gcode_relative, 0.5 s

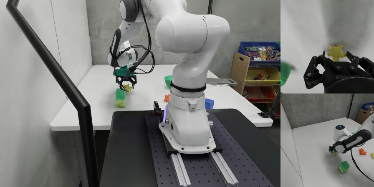R 684 222 40, 13 -5 -99, 22 97 -2, 88. Camera -608 197 555, 92 -5 -40, -5 -100 0

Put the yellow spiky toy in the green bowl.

G91 G1 X0.0 Y-0.2 Z-0.5 A0.0 B0.0 C0.0 S88.0
